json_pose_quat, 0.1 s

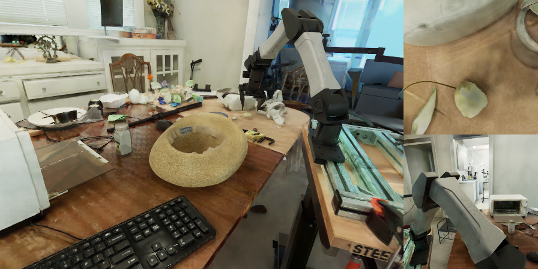R 260 -404 69, 12 -37 -92, -95 -31 -1, 72. Camera 169 671 389, 27 -87 -41, -95 -32 5
{"arm": {"position": [0.260, -0.404, 0.069], "rotation": [0.114, 0.793, -0.577, 0.162], "gripper": 0.072}}

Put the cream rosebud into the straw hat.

{"arm": {"position": [0.263, -0.415, 0.084], "rotation": [0.126, 0.786, -0.577, 0.180]}}
